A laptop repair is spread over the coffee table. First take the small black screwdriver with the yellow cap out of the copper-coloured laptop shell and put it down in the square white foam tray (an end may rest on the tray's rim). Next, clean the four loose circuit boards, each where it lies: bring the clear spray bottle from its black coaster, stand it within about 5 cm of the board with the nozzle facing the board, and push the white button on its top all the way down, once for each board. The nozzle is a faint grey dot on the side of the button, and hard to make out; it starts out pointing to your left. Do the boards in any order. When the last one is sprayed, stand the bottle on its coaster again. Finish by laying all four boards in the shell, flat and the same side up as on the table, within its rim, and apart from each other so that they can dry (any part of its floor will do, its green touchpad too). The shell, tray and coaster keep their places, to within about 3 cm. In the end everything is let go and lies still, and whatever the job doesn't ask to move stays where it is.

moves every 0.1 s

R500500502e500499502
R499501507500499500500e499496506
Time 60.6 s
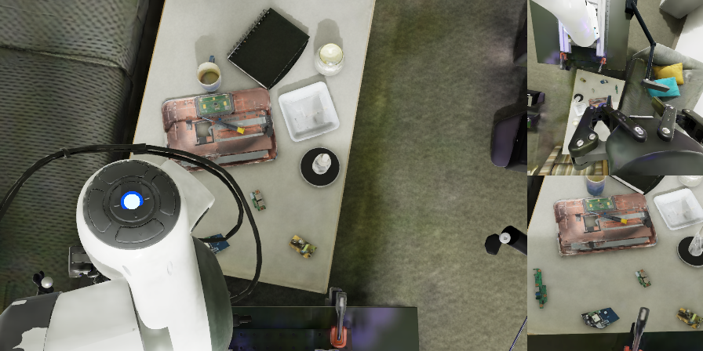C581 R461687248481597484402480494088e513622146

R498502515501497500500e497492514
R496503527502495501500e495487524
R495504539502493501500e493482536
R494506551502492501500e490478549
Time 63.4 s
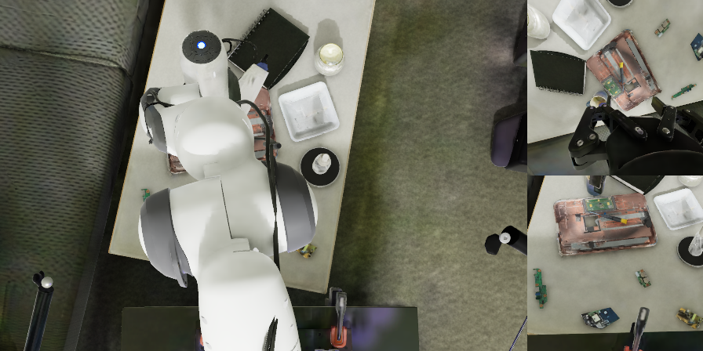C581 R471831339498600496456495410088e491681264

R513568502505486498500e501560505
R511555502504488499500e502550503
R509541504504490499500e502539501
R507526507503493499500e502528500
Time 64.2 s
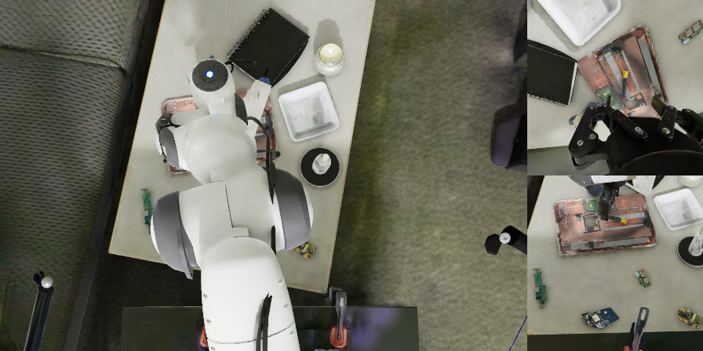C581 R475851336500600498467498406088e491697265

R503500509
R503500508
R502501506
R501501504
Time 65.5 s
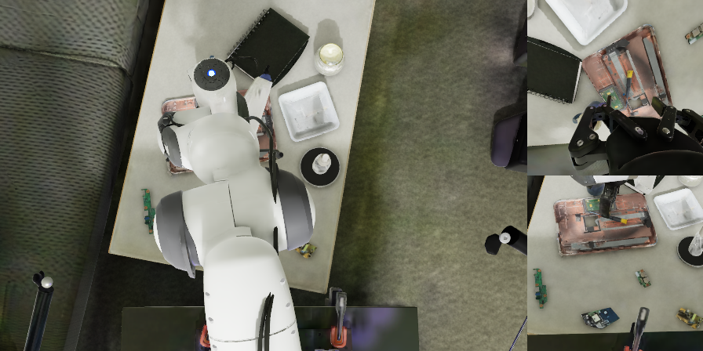C581 R475851338500600500468500405086e492699265

R500517499500501500460
R499518500500501500460
R499520500500501500468
R499519501500501500478
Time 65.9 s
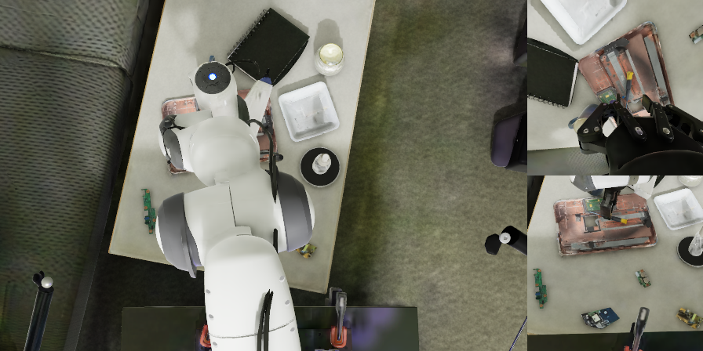C581 R475855338500600500468500405048e492703265

R499517502500501500488
R499513503
R499511503
R499510502
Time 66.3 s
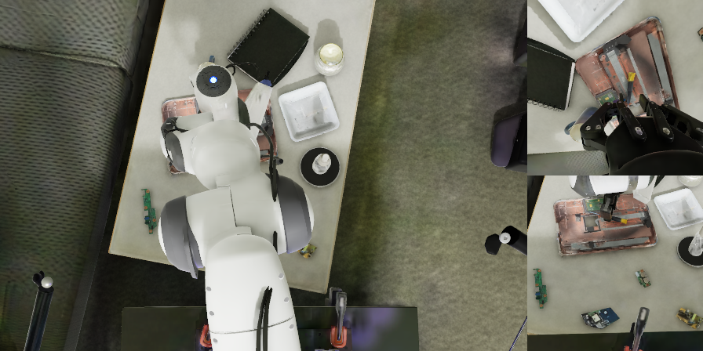C581 R475859338500600500468500405041e492707264

R499509501
R499509500
R499509500
R499508500
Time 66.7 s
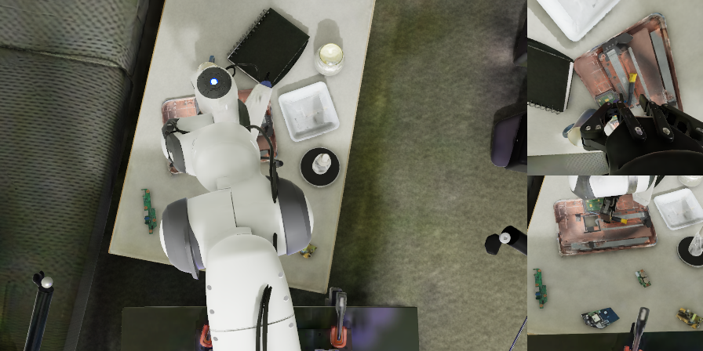C581 R475861338500600501468501405041e492709264

R499506500
R499504500
R499503500
hold
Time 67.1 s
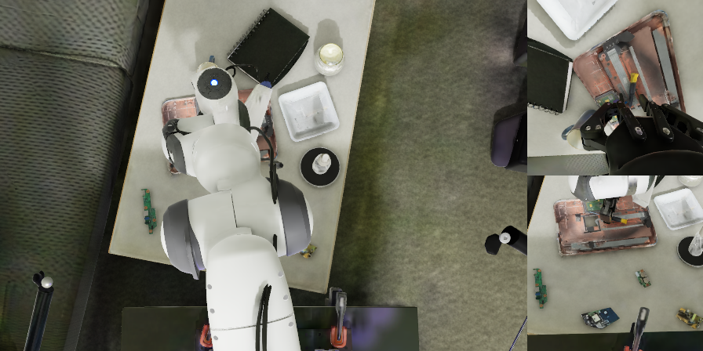C581 R475862339500600501468501405041e492711263

hold
R499501498
R499500498
R499500498
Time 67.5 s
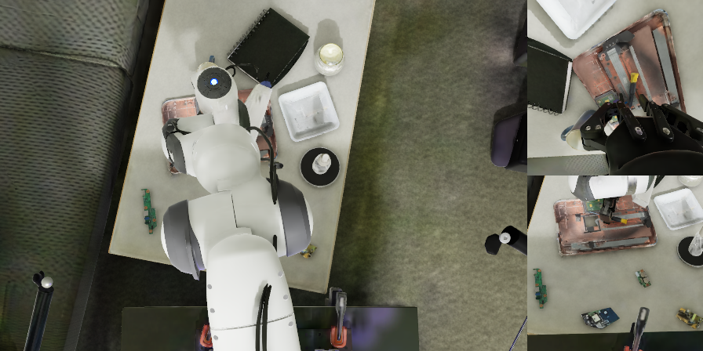C581 R475863339500600501468500405041e492711263

hold
hold
hold
hold
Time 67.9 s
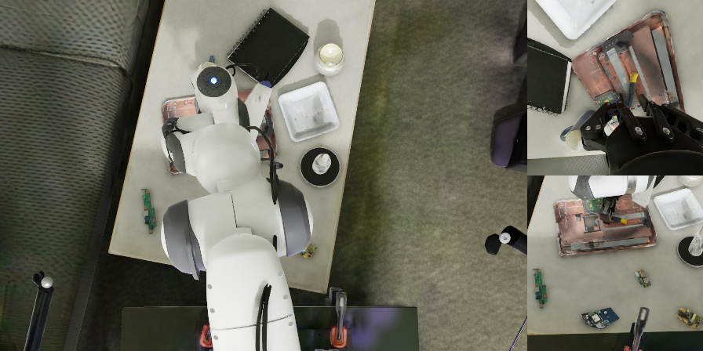C581 R475863338500600500468500405041e492711263

hold
R500500500500500500460
R500500500500500500460
R500500500500500500461
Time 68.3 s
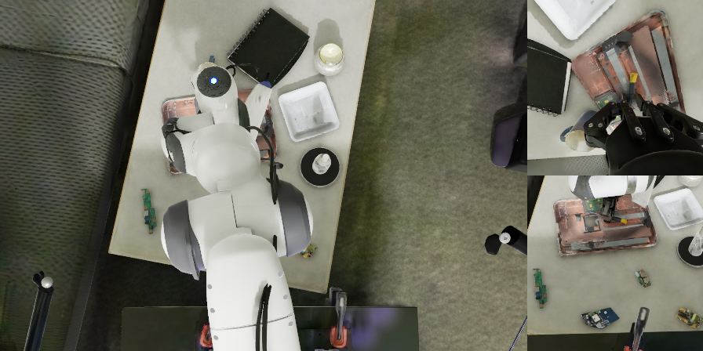C581 R475863338500600500468500405023e492711263

R500500500500500500472
R500500500500500500482
R500500500500500500490
R500500500500500500490
R500500500500500500490
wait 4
R500489500
R501478500
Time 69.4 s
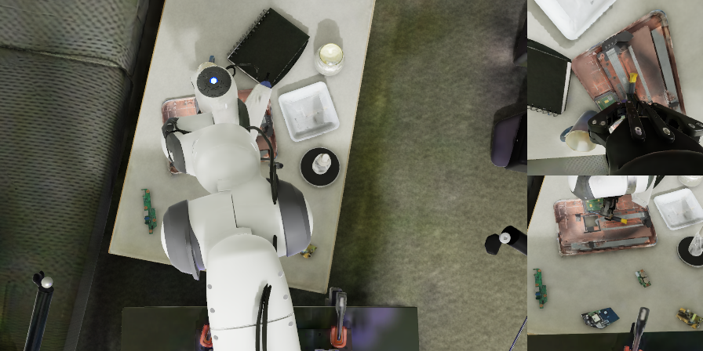C581 R475863339500600500468500405010e492711263

R514472502
R528468502
R538468500499501499490
R548475498
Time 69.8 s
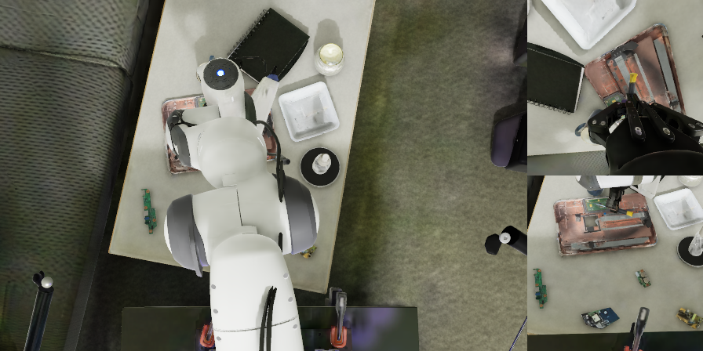C581 R481857342500600501466501406010e495707265

R552481497
R552487496499499500490
R538490495
R537491496
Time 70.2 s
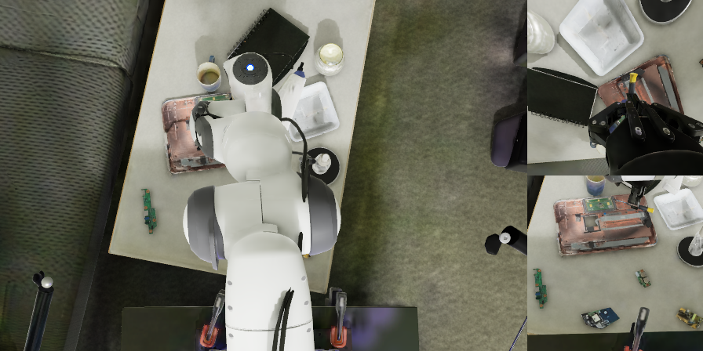C581 R495855343501600501464501407010e502704266

R537491497499498501490
R542491499
R533491499
R535491500499499501490
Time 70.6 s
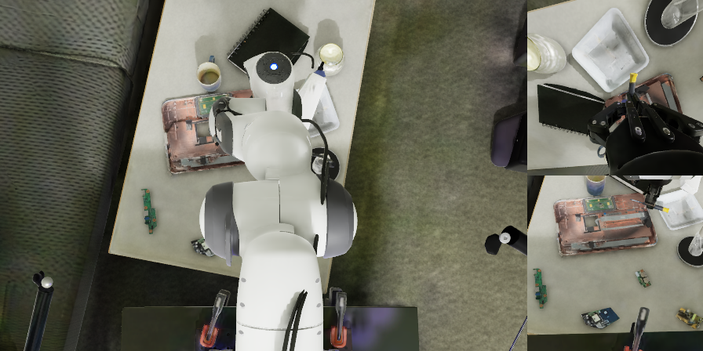C581 R507855344501600501463501407010e507704266

R536491502
R540491504
R532492504
R534497504500499501490
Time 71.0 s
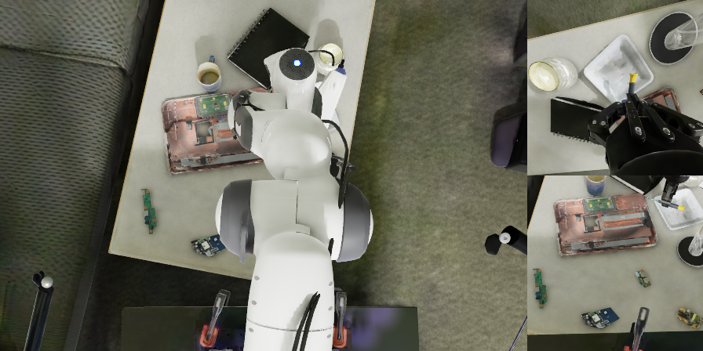C581 R518854345501600500462500407010e513705266

R534502504
R533505505
R526506504
R519512504
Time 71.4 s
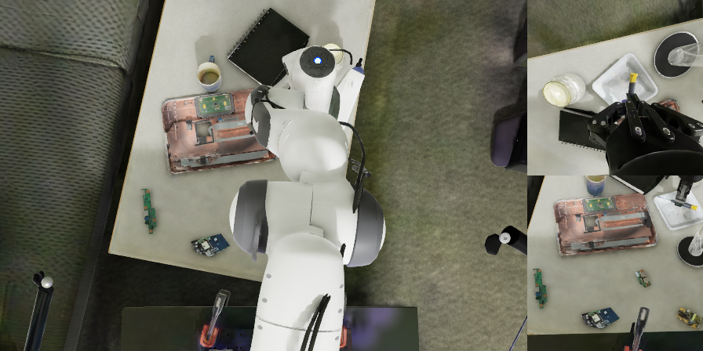C581 R527854346501600500462500408010e517707265

R512517504
R507519504
R505516504
R504514504
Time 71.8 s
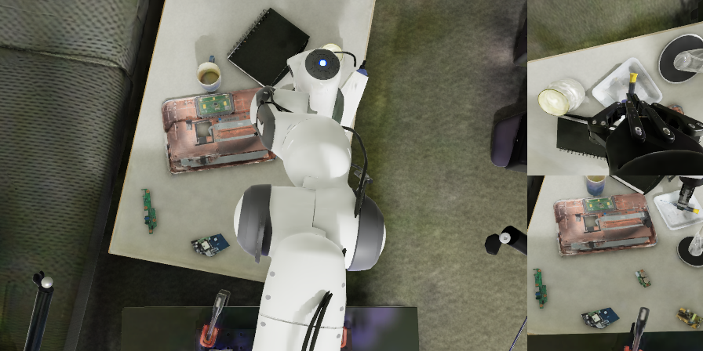C581 R529859346501600499462500408010e518712264

R503512504
R503511504
R503509504
R503508503
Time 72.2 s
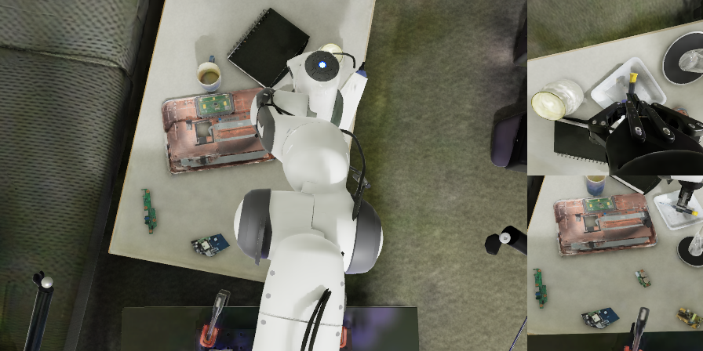C581 R529862346501600499462500408010e518716263

R503508503
R503508502
R503507502
R503505502
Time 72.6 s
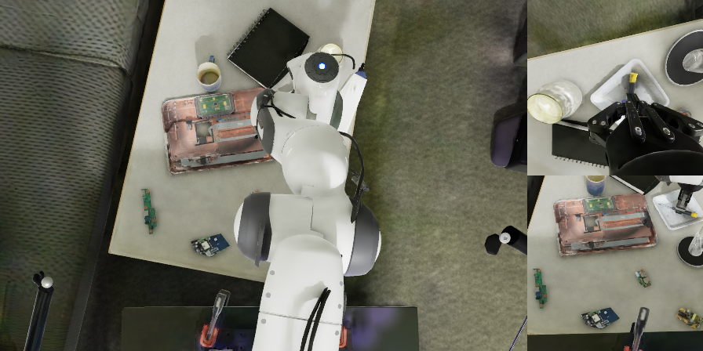C581 R529864346501600500462500408010e518719262

R503503502
R503501502
R503500502
R503500502
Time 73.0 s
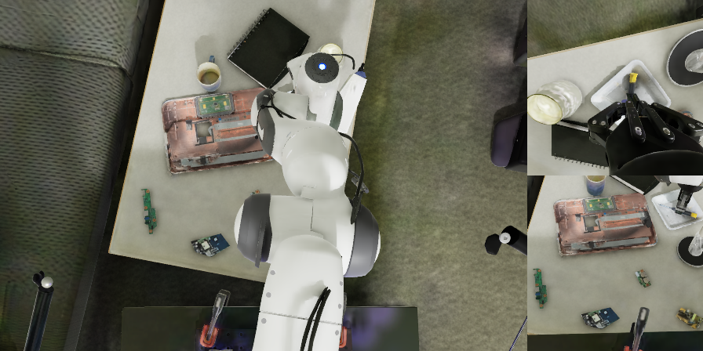C581 R529864347500600500462500407010e518720261

R503500501
R502500500
hold
hold
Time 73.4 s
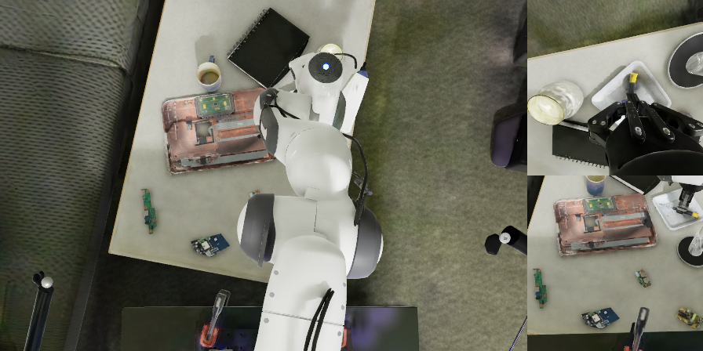C581 R530864347500600500463500407010e519721261

hold
hold
hold
hold
hold
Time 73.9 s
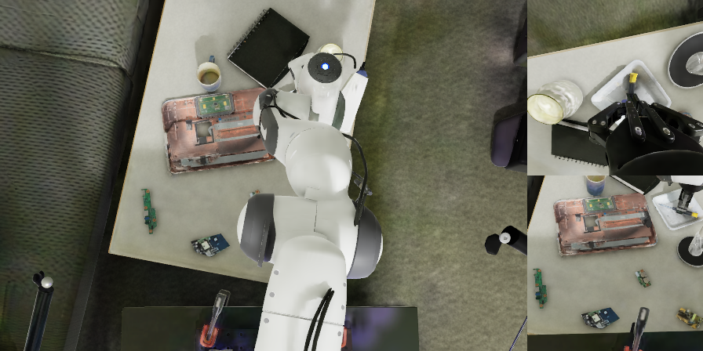C581 R530864347500600500464500407010e519721261

R500500500500501500519
R500500500500501500519
R500500500500501500519
R500500500500501500509
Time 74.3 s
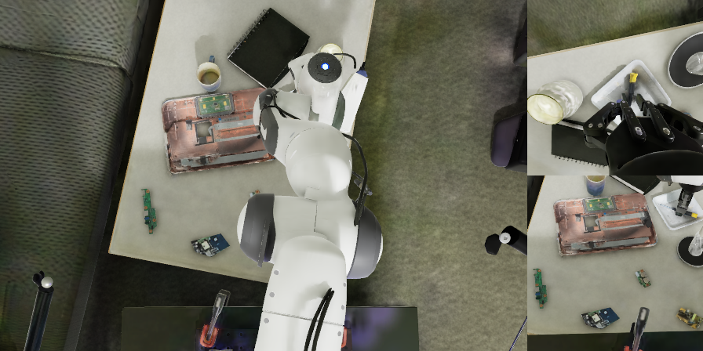C581 R530864347500600500464500407029e519721261

hold
hold
hold
hold
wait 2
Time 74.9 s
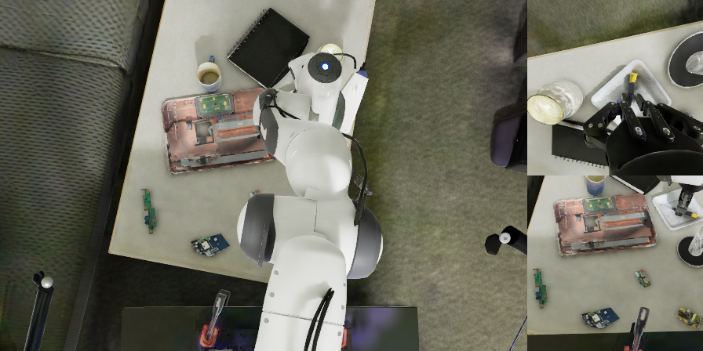C581 R530864347500600500463500407029e519720261

hold
R500487500
R500473500
R501455496500502500529
R501439491499504500529
R502438485499512500526
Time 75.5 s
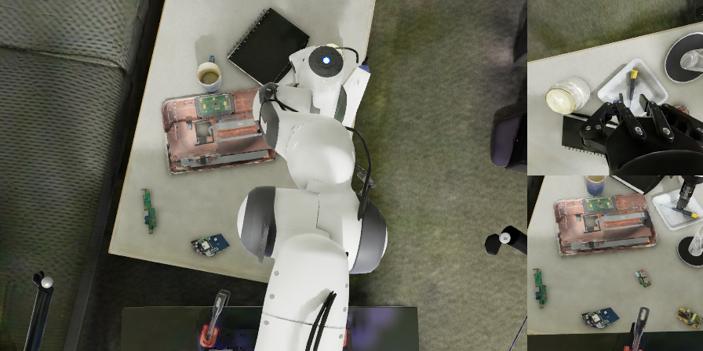C581 R530856349500600501461501408047e519712263

R502442478498519500516
R503449474498525500506
R503455471498527500500
R502458472499528499500
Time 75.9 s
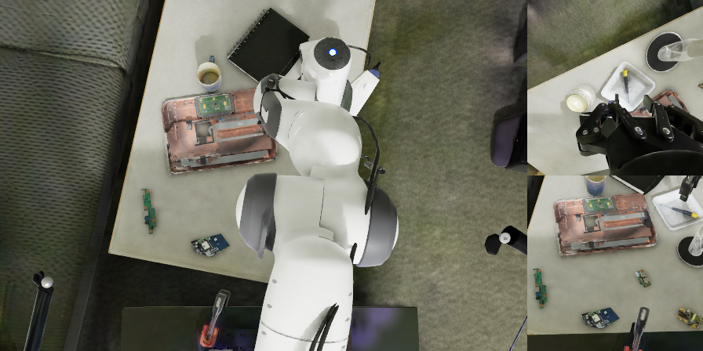C581 R531844347499600500440499420058e519696266

R501459473499528499500
R501459473500528499500
R502459472500528499500
R504461469500529499500
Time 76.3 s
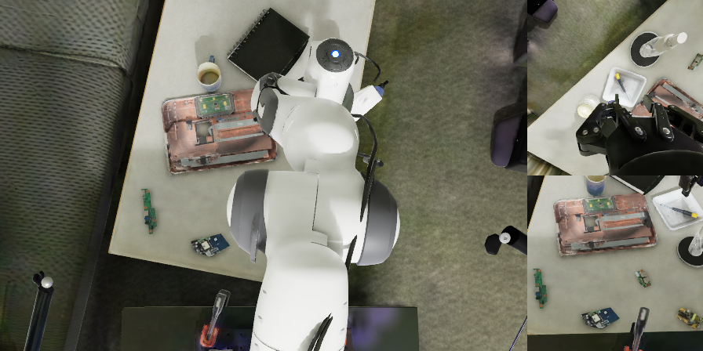C581 R531835342499600500421499439058e517685266

R505462466500529499500
R506466463500529499500
R506469460500529499500
R506474458500529499500
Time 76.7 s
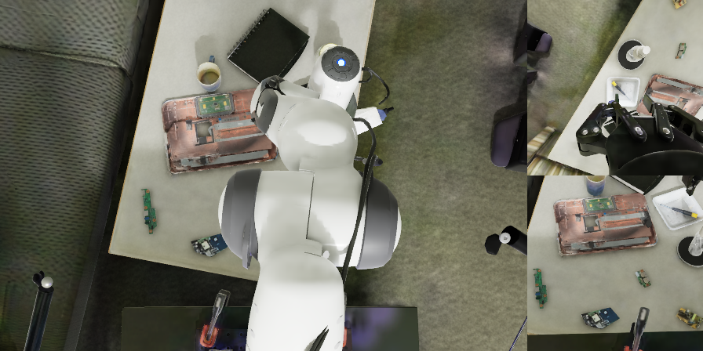C581 R533829335499600499407499464058e515676264

R506478457500529499500
R507482456500529498500
R507485457501528498500
R506486466501520498500
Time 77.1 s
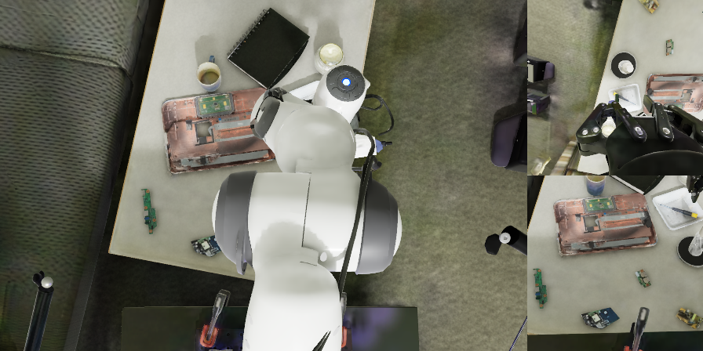C581 R534827326499600499400499491058e514670263

R505487469501518498500
R505487472501517499500
R505487474501517499500
R505487477501514498500
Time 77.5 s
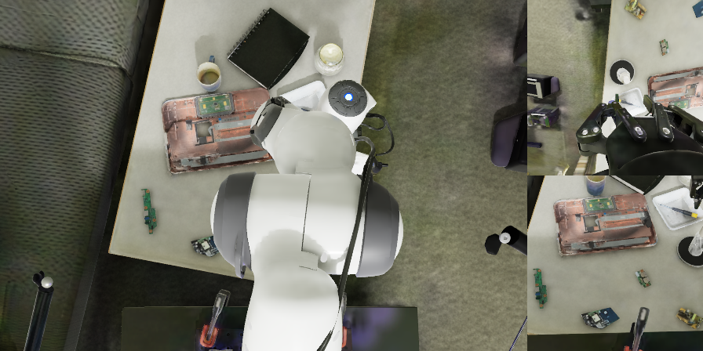C581 R535827320499600499400499507058e514668262

R504487479501512498500
R504488481501510498500
R504488481501510498500
R504488482501510499500
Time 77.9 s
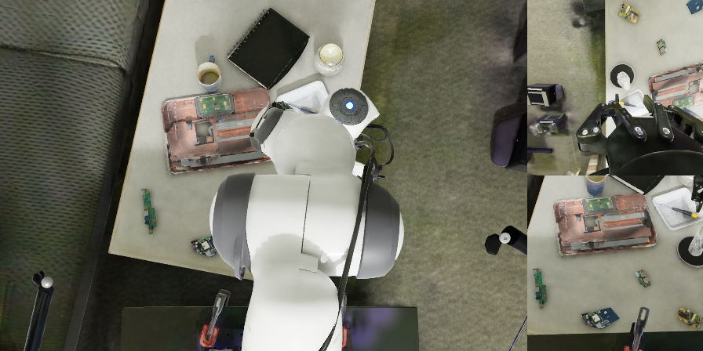C581 R536827316499600499401499517058e513666262

R504488483501509499500
R504488485501508499500
R503488487501505498500
R503488490501504498500
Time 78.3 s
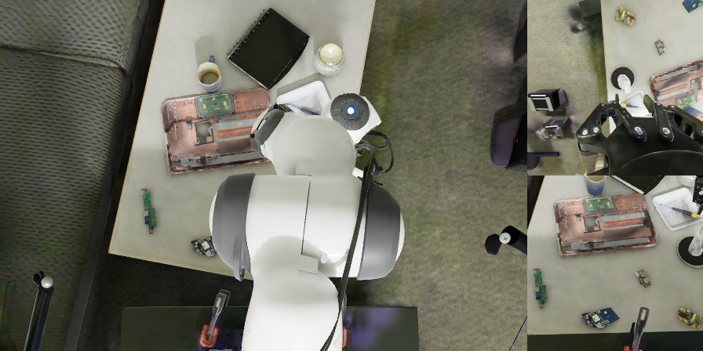C581 R536827314499600499403499523058e513666261

R503488491501503499500
R503489492
R503489492
R502490492
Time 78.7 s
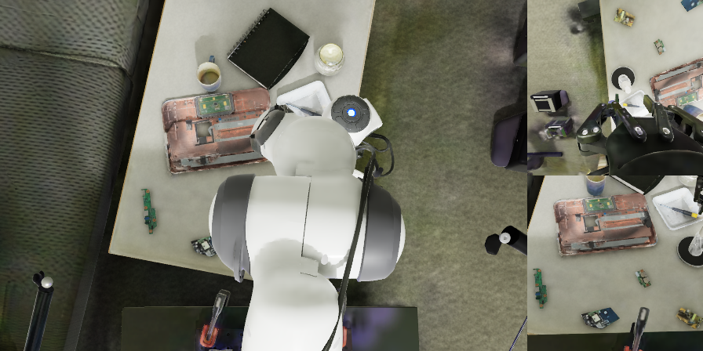C581 R537825313499600499403499525058e513664261

R501492494
R501495496
R500499498
hold
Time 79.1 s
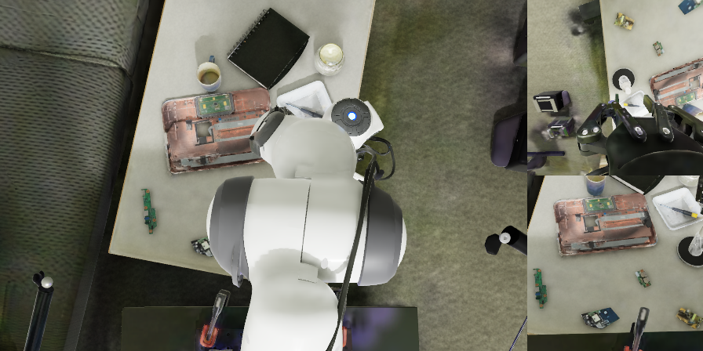C581 R537823312499600500403500526058e513662260

R501503501
R501503502
R501503502
R501503502
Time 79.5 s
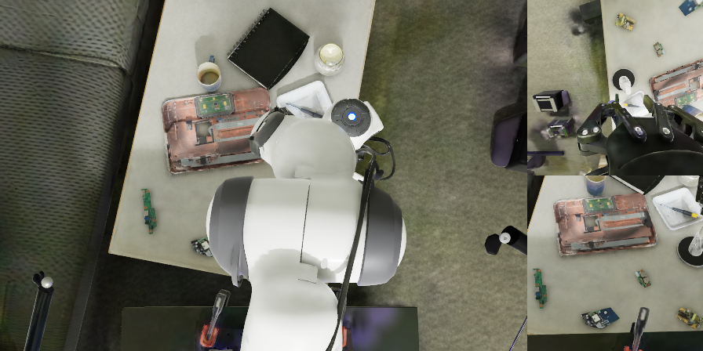C581 R537823312500600500403500525058e513662260

R501503502
R501503502
R501503502
R500503502
R500513502
R500523502
R500532502
R500536503
R499535504
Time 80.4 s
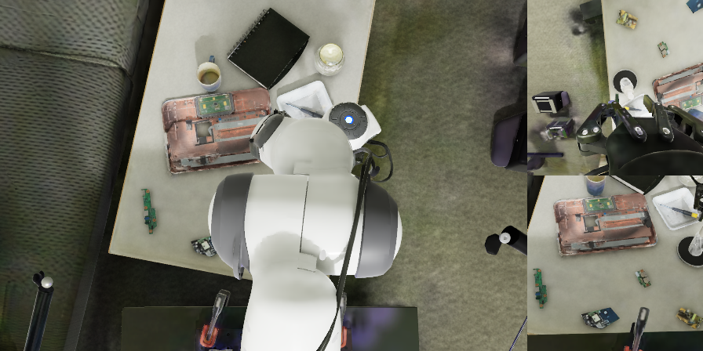C581 R537830311501600499403501525058e513668262

R499530505
R499524505
R499519506
R499513506
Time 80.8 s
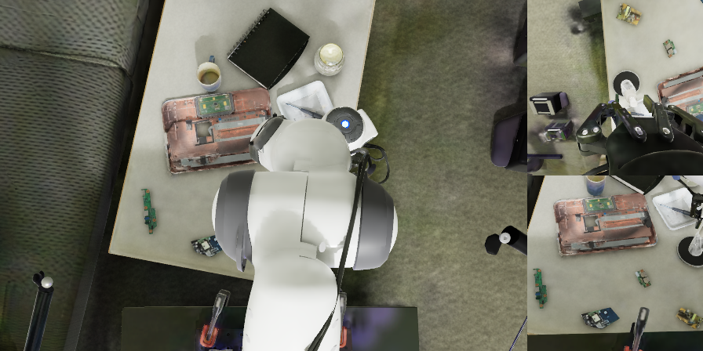C581 R537837311501600498403501525058e514674264

R499511506
R498510505
R498510504
R498510504
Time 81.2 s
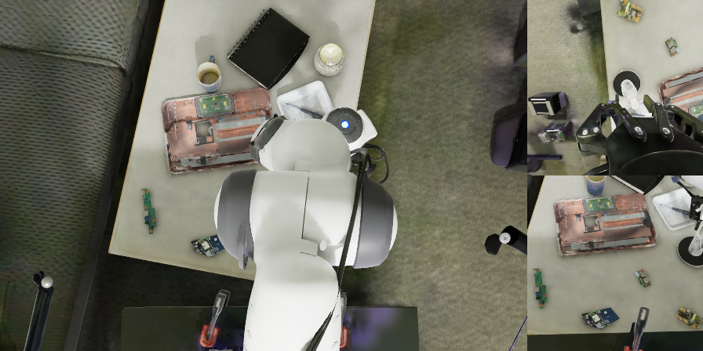C581 R537839311501600499403501525058e514676265

R498510504
R498508504
R498507504
R498505503
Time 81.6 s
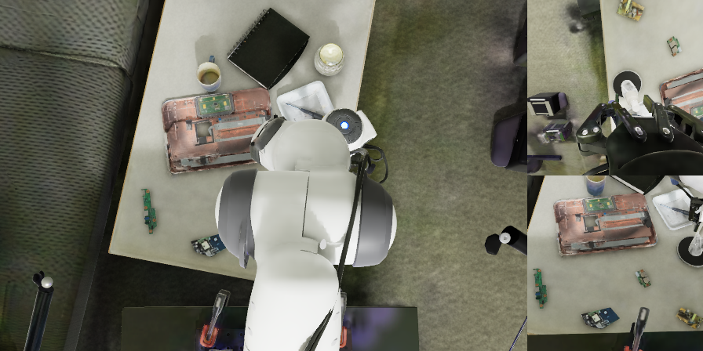C581 R538841311501600499403501525058e514678265

R498504503
R498503503
R498503503
R498502503
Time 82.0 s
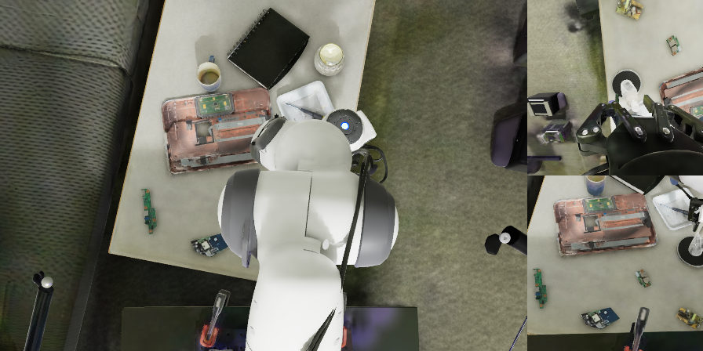C581 R537842312500600499403500525058e515678265

R499502502
hold
hold
hold
